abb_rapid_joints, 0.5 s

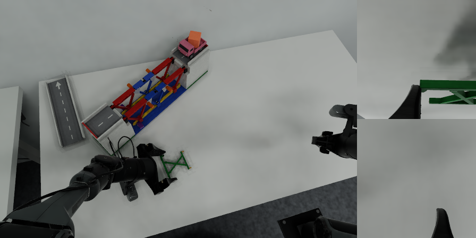R joints -26 63 -32 2 40 -3, 206 -395 126, 37 -17 -91, -42 -91 0, 44. L joints -22 107 -47 -79 38 -53, 278 43 35, 8 -66 -75, 99 15 -3, 83. Camera 98 54 740, 41 -11 -90, -26 -97 0
T_ROB_R: MoveAbsJ [-26.1,62.7,-31.6,2.4,39.7,-3.0], vmax, fine, tool0;
T_ROB_R: g_MoveTo 43.6;
T_ROB_L: MoveAbsJ [-21.9,107.1,-46.6,-79.2,38.0,-52.6], vmax, fine, tool0;
T_ROB_L: g_MoveTo 83.0;

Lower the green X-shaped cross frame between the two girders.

T_ROB_R: g_MoveTo 44.2;
T_ROB_L: MoveAbsJ [-22.3,95.4,-52.6,-66.6,41.2,-55.3], vmax, fine, tool0;
T_ROB_L: g_MoveTo 72.2;
